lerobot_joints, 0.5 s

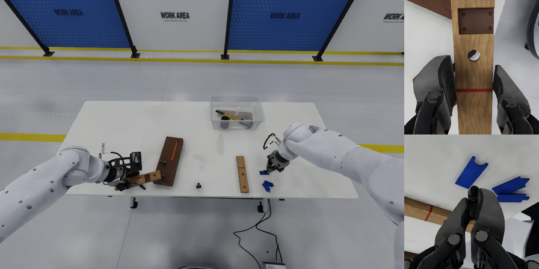R joints 11 -64 -53 -53 101 46 31, 493 -286 54, -5 17 -98, -85 -52 -4, 10. L joints 35 -21 -27 -94 35 -48 -39, 403 297 122, 13 -45 -88, -96 -30 1, 39. Camera 174 14 808, 56 2 -83, 3 -100 -1
{"right_j1.pos": 10.8, "right_j2.pos": -64.1, "right_j3.pos": -53.5, "right_j4.pos": -52.6, "right_j5.pos": 101.4, "right_j6.pos": 45.9, "right_j7.pos": 30.5, "right_grip.pos": 9, "left_j1.pos": 34.9, "left_j2.pos": -20.7, "left_j3.pos": -26.7, "left_j4.pos": -94.2, "left_j5.pos": 34.6, "left_j6.pos": -48.1, "left_j7.pos": -38.6, "left_grip.pos": 32}

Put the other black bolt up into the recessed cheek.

{"right_j1.pos": 20.3, "right_j2.pos": -60.8, "right_j3.pos": -51.6, "right_j4.pos": -84.4, "right_j5.pos": 108.8, "right_j6.pos": 36.4, "right_j7.pos": -7.1, "right_grip.pos": 0, "left_j1.pos": 34.9, "left_j2.pos": -20.7, "left_j3.pos": -26.7, "left_j4.pos": -94.2, "left_j5.pos": 34.6, "left_j6.pos": -48.1, "left_j7.pos": -38.6, "left_grip.pos": 0}
